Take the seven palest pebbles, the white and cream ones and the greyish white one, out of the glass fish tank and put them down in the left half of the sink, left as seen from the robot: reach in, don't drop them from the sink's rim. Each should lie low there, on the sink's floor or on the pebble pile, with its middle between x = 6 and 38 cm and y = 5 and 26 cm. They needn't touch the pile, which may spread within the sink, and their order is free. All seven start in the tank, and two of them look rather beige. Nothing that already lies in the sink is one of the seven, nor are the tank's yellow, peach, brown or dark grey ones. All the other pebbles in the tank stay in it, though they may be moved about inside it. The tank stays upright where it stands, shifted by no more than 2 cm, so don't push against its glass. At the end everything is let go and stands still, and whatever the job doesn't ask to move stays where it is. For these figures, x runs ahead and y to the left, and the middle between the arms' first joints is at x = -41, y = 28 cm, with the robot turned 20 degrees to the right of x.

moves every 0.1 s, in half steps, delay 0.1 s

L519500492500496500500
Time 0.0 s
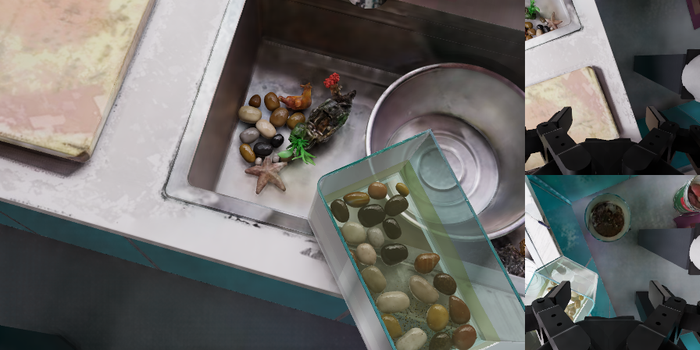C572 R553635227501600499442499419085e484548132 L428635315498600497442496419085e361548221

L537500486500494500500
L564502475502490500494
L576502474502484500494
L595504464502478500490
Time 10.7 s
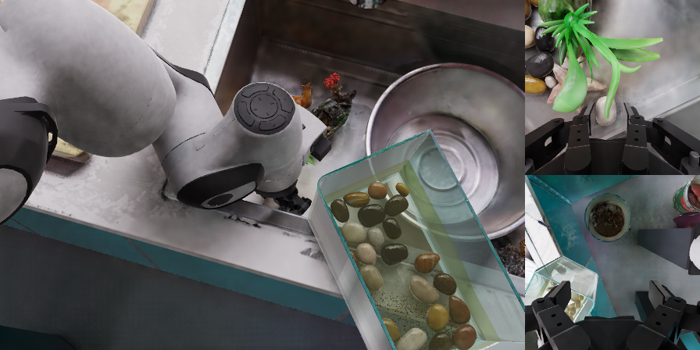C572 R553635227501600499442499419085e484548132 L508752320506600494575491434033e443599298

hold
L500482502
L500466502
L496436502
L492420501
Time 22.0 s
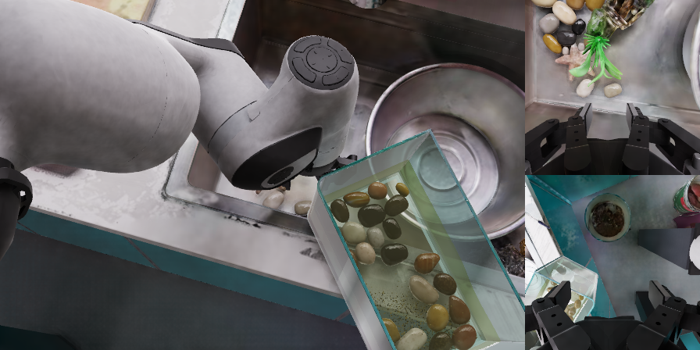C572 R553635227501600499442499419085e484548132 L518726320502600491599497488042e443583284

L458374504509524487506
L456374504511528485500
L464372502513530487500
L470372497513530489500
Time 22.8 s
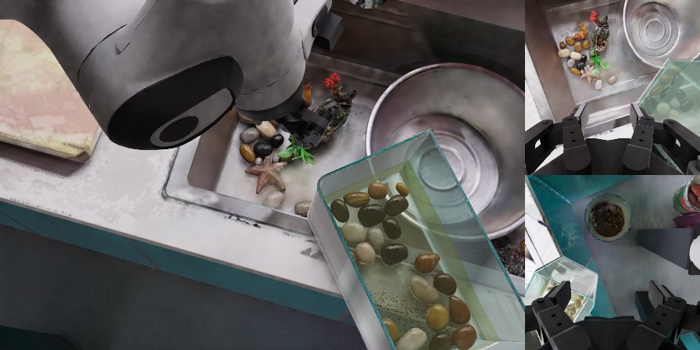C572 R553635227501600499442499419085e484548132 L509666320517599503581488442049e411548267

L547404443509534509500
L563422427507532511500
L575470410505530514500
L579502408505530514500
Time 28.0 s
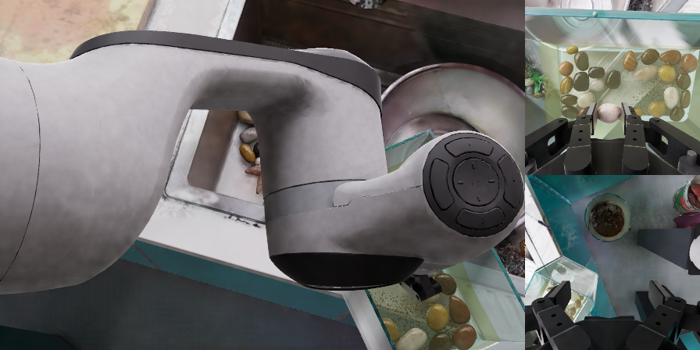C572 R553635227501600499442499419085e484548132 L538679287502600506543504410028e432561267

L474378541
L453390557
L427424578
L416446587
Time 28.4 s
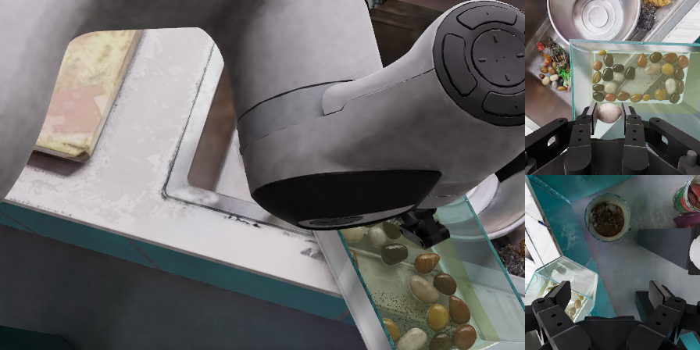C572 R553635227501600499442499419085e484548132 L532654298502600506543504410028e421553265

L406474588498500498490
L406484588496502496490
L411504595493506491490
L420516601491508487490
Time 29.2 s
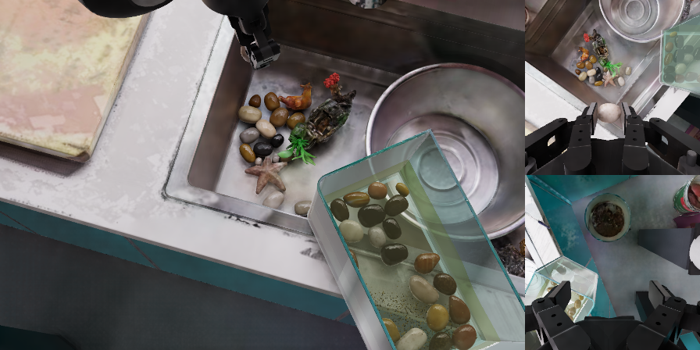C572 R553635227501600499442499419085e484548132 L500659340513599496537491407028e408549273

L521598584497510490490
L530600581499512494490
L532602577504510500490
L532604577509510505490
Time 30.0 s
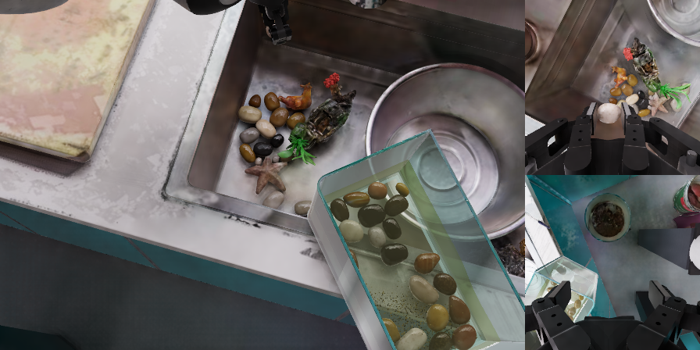C572 R553635227501600499442499419085e484548132 L508706371510599502523499403028e432581298

L515626513518506516490
L511618513518504514490
L502602516511502509490
L502592518507502505490
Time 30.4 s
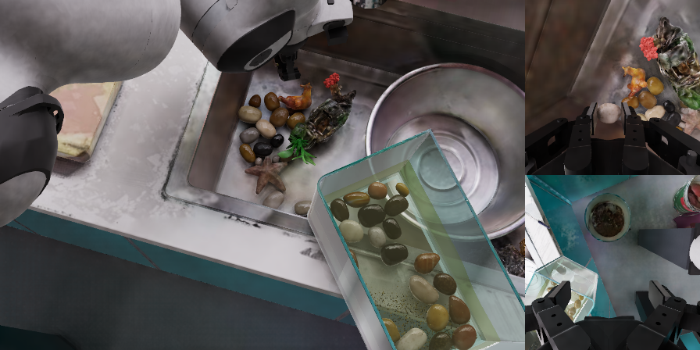C572 R553635227501600499442499419085e484548132 L510736373499599513518513403028e443604299

L505572514
L505562510
L505542508
L505530508
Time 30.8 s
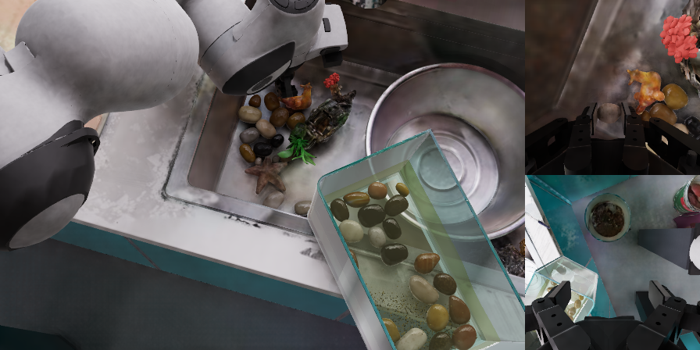C572 R553635227501600499442499419085e484548132 L510750375498599515517515403028e445617300

L505514506
L504504502
L504498500498500500514
L502498502498500500509
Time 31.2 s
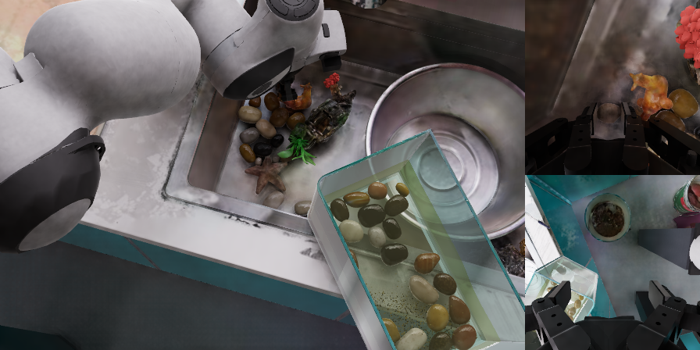C572 R553635227501600499442499419085e484548132 L510753375498599515517515403028e445622300

L502498502500500500509
hold
hold
hold
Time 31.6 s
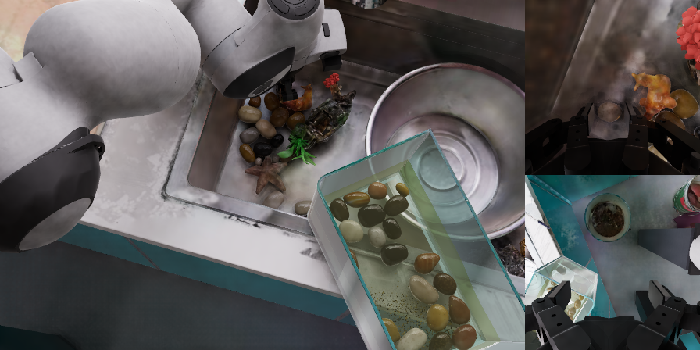C572 R553635227501600499442499419085e484548132 L510753375498599514518515403037e445622300

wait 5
L500482498
L500464498
L500434496498500498500
L499422492
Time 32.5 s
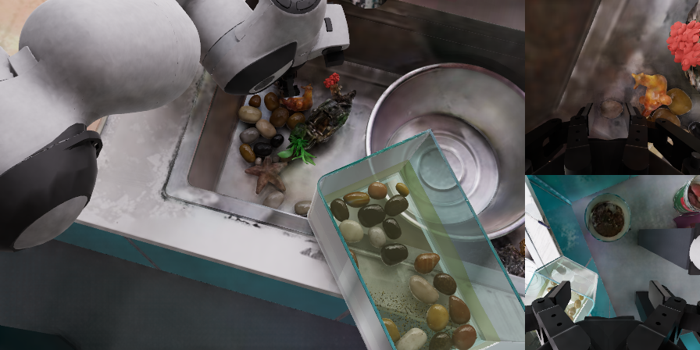C572 R553635227501600499442499419085e484548132 L511748375498599515518515403037e445617300

L499400488492498497500
L503384486485496493500
L496370482479496490518
L490368481477494488518
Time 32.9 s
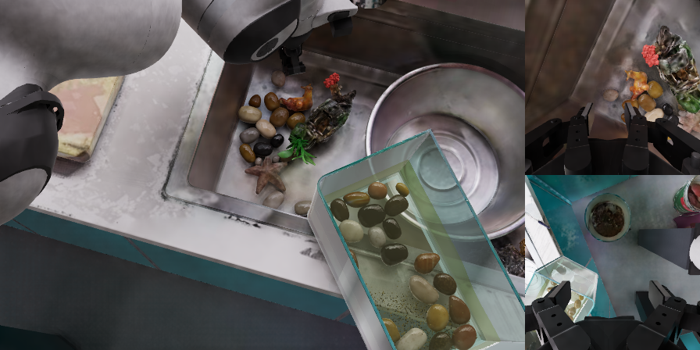C572 R553635227501600499442499419085e484548132 L512725373502600508521507402038e441598299

L480374466477494488515
L475378454479494488507
L465380447481492492500
L458382446483492494500
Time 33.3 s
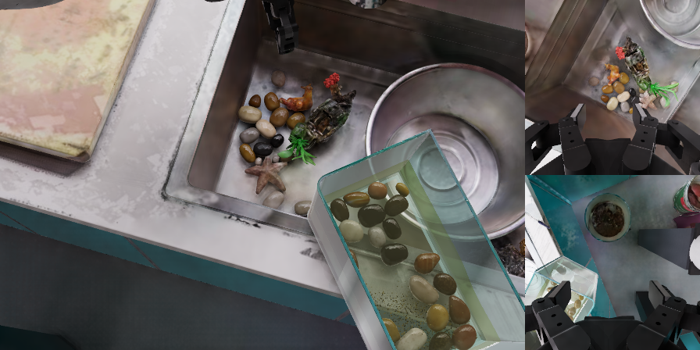C572 R553635227501600499442499419085e484548132 L507694365511599491527488404055e427575295

L458384440489492495500
L455386436494490499500
L466394423500490504500
L479398416505490508500
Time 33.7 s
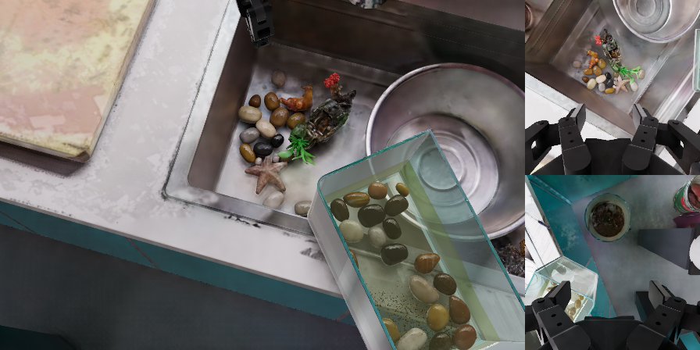C572 R553635227501600499442499419085e484548132 L499672354513598486533483407055e416558285

L504414401513490511500
L517426394517490512500
L543450389521490512500
L557466388523490514500
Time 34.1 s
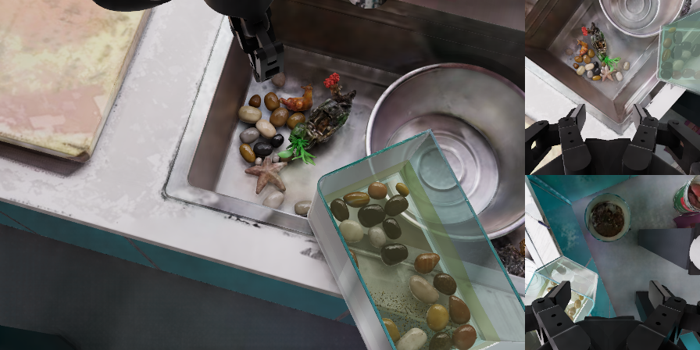C572 R553635227501600499442499419085e484548132 L501654332507600496540494409055e408548269

L570486393523492514500
L574492396521492514500
L579502404517494510500
L583510405513496509500
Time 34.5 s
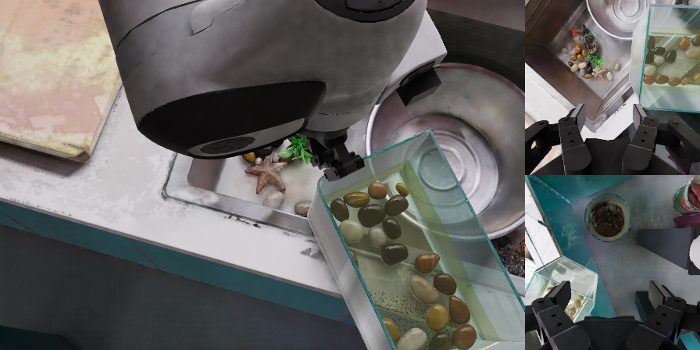C572 R553635227501600499442499419085e484548132 L516651308498599512545512412055e411547262

L580538414506496503500
L575558424
L549584469
L528594501
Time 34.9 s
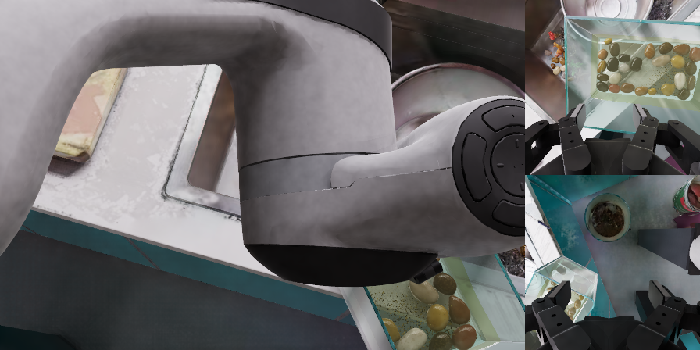C572 R553635227501600499442499419085e484548132 L532663289495599516546516413055e425554262

L512584519
L511568509
L508544501
L506534503
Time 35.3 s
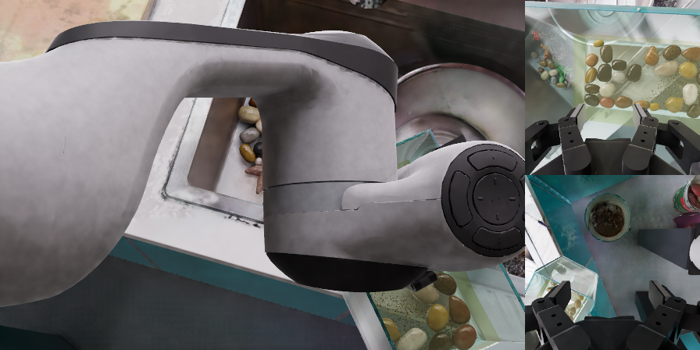C572 R553635227501600499442499419085e484548132 L533677291495599515547516413055e432560264

L505516506
L504504504
L504496500
hold
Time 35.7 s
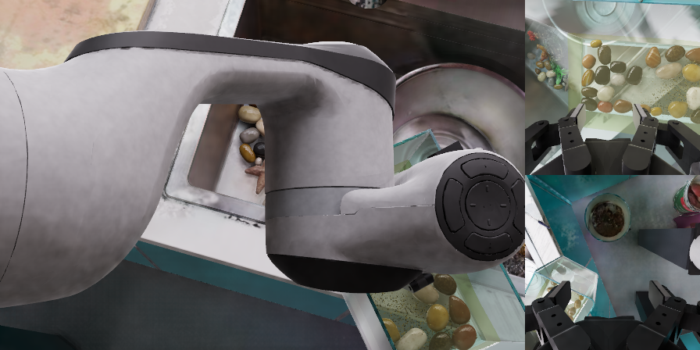C572 R553635227501600499442499419085e484548132 L534680291495599516547516413055e433561265

hold
hold
hold
L498518504
L497536506502498500500
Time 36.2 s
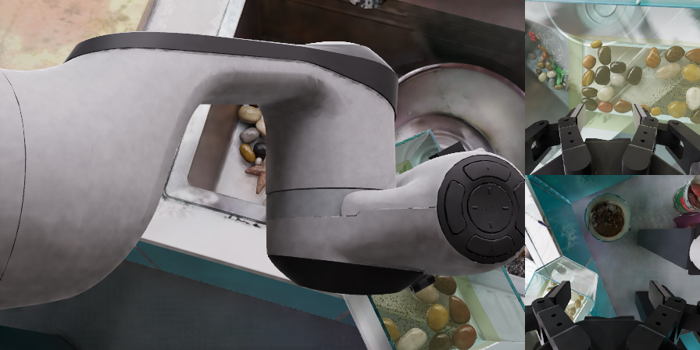C572 R553635227501600499442499419085e484548132 L534680291495599516547517413055e434562265

L497552508502496500500
L499554506
L500550504502498500500
L503552506
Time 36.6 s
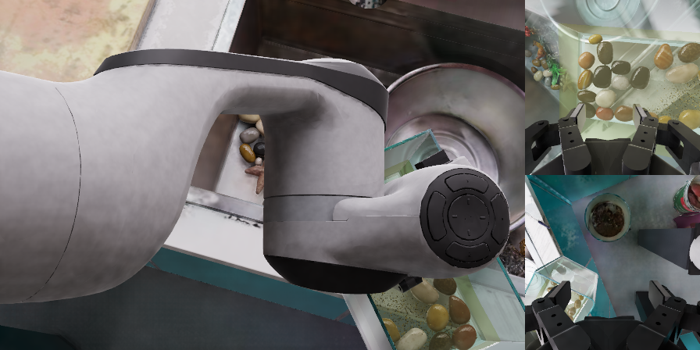C572 R553635227501600499442499419085e484548132 L533691293494598517548518414055e437565266

L504542502
L504530502
L504516502
L502514502
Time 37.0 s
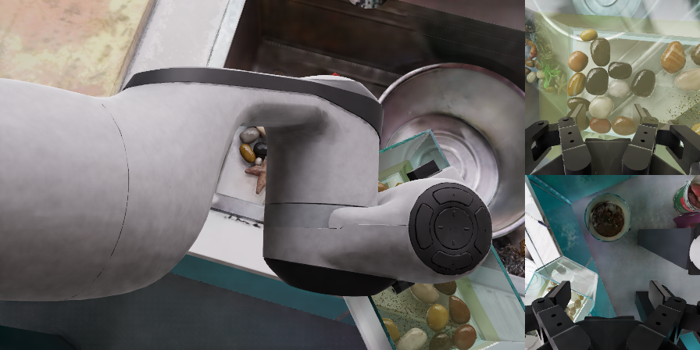C572 R553635227501600499442499419085e484548132 L533699293494598517549518415055e441569267

L506512497496498496500
L509508493489500493500
L509504491485500491500
L507506489485500493500
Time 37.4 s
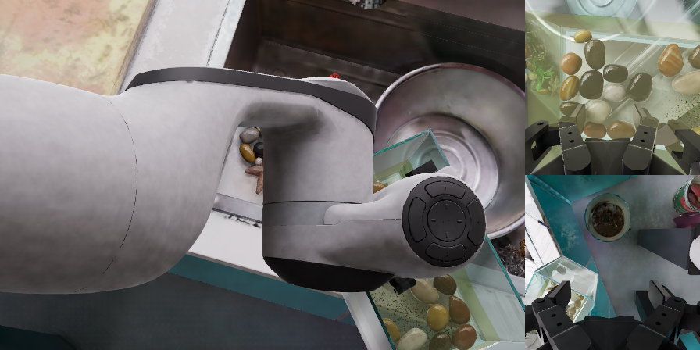C572 R553635227501600499442499419085e484548132 L534701292497599513550513414055e441570268

L505506491491502495460
L505504491496502496460
L502500496498500498460
L500500498498500500460
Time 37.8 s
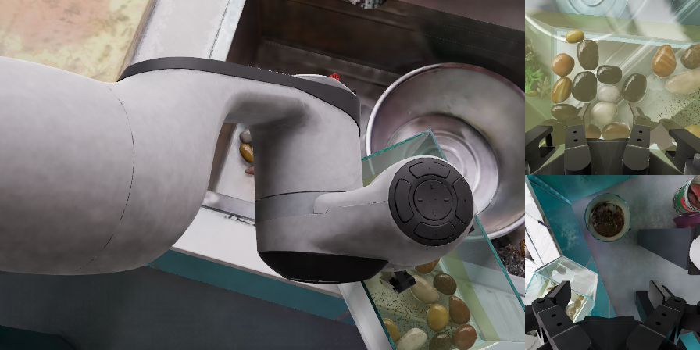C572 R553635227501600499442499419085e484548132 L535702291500600508550507414039e441570270

L500498500500500500466
L500500498500500500470
L500500500500500500470
L500484498500500500470
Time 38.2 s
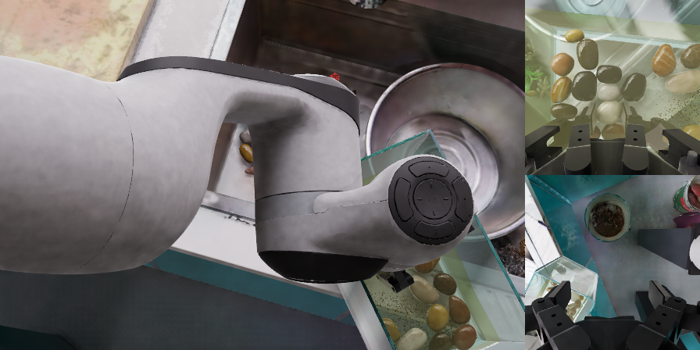C572 R553635227501600499442499419085e484548132 L535702291500600508550507413030e440570270

L502470498
L503446494
L503434492
L509416487498502498490
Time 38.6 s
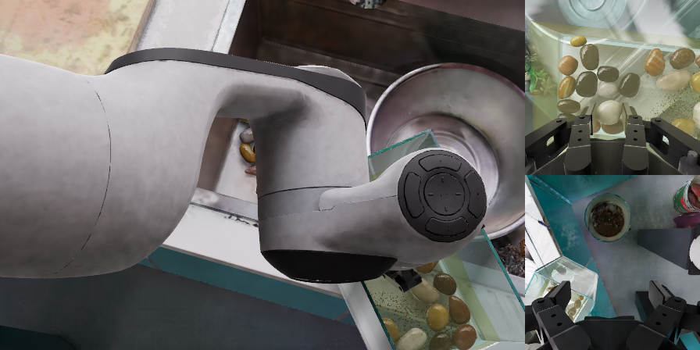C572 R553635227501600499442499419085e484548132 L536692290500600508550507414030e437566269

L515404484498504498490
L515384488497508494490
L511374493495512490490
L481380526495514488490
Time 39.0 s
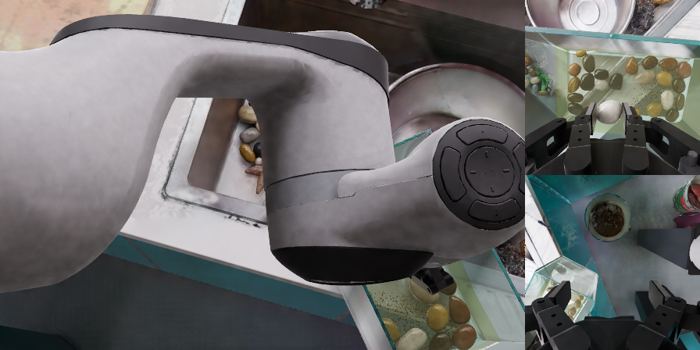C572 R553635227501600499442499419085e484548132 L540672287505600507546504411030e430559266

L449396555495516488490
L426430582495518486490
L420450586496520484490
L423498594499520486490
